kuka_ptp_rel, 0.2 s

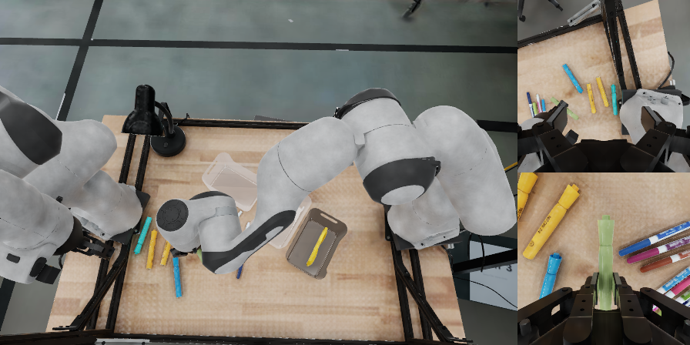R joints -7 44 9 -95 -10 138 27, -109 206 67, 0 0 -100, 54 -84 0, 16. L joints -18 -81 -21 -167 -21 87 22, -173 383 351, 0 0 -100, 28 96 0, 85. Camera -305 37 1043, 42 -1 -91, 2 -100 2

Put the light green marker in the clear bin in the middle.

R: PTP_REL {A1 -0.05, A2 -0.53, A3 -0.08, A4 -0.69, A5 0.12, A6 0.16, A7 0.28}
R: GRIP(0.3)
